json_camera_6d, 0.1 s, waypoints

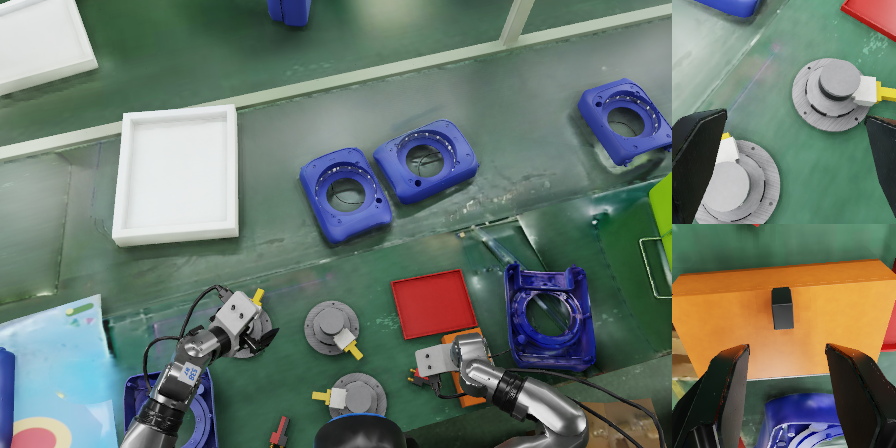R 252 276 1056, 14 39 91, -14 -90 41, 36. L -136 170 972, 54 -22 81, 71 63 -31, 68. Camera 1167, 0 -42 -91
{"right": {"position": [0.252, 0.276, 1.056], "rotation": [-0.980, 0.183, 0.078, -0.136, -0.904, 0.405], "gripper": 0.036}, "left": {"position": [-0.136, 0.170, 0.972], "rotation": [0.443, -0.744, -0.500, 0.713, 0.631, -0.308], "gripper": 0.068}}

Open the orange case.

{"right": {"position": [0.245, 0.278, 1.055], "rotation": [-0.962, 0.266, 0.068, -0.215, -0.885, 0.413], "gripper": 0.035}, "left": {"position": [-0.136, 0.170, 0.972], "rotation": [0.441, -0.746, -0.499, 0.714, 0.628, -0.309], "gripper": 0.067}}
